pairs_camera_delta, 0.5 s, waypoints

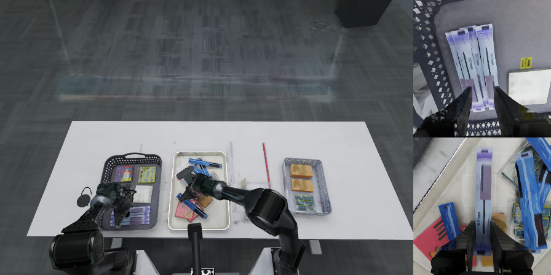R -54 231 1013, -16 31 94, 80 -51 31, 19. L -322 298 960, 1 54 84, 10 -84 53, 30. Camera 1031, -1 -54 -84

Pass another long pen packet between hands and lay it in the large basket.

R: position x=-17 y=+14 z=-43 rotation rx=+2.5 ry=-7.6 rz=-6.7 grip=-13 | L: position x=+73 y=-51 z=-8 rotation rx=+0.6 ry=+7.2 rz=+11.7 grip=+1
